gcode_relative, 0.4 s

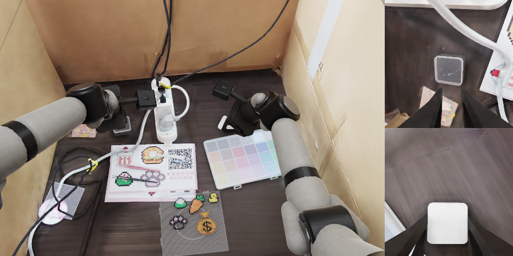R 614 -84 15, 24 47 -85, 90 -43 1, 41. L 583 197 75, 34 -5 -94, -92 -21 -32, 21. Camera 39 11 827, 57 0 -82, 0 -100 0

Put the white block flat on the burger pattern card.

T1 G91 G1 X1.4 Y-0.6 Z33.2 A0.0 B-0.3 C0.0 S30.1
T2 G91 G1 X0.0 Y0.0 Z0.0 A0.0 B0.0 C0.0 S21.5
